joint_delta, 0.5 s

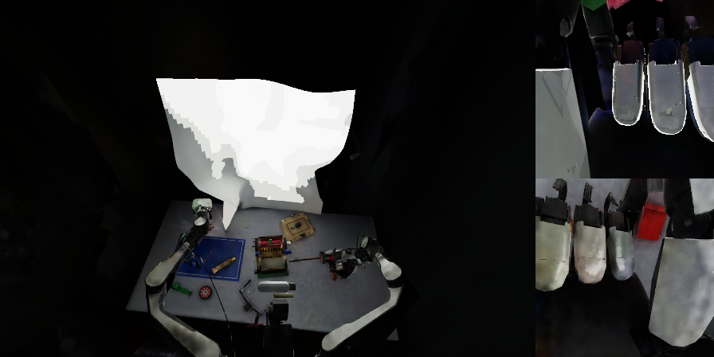R joints -53 -57 95 -121 62 -152, 399 -286 71, 72 55 -43, 50 3 87, 18, tips 44 94 68, 46 50 74, 26 76 6, 41 75 -7, 54 72 -21. L joints 18 -67 94 72 27 -18, 608 304 122, 21 -47 -85, 95 30 7, 11, tips 46 -89 65, 44 -51 67, 25 -71 7, 30 -78 -18, 50 -69 -22. Camera -42 23 1209, 64 -3 -77, -3 -100 1

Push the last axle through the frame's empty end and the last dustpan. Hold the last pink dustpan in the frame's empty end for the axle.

R500501500500500499482 L491553421536350561489r500500500
